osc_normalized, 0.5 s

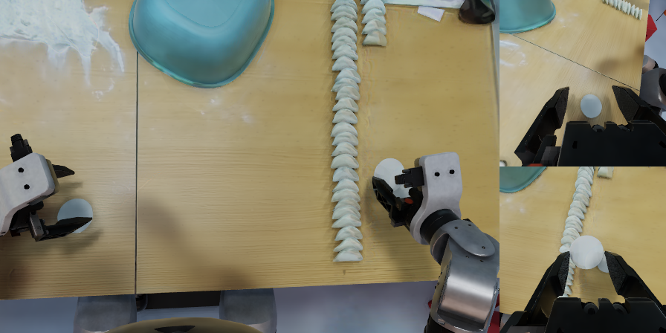R 207 -307 79, 62 12 -78, 15 -99 -4, 49. L 190 129 69, 15 -70 -69, -91 -37 18, 65. Camera 147 -3 703, 13 -15 -98, -3 -99 15

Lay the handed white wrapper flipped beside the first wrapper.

[0.075, 0.142, 0.081, 0.061, -0.153, 0.150, -0.15, 0.087, -0.077, 0.081, -0.175, 0.123, 0.038, -0.60]
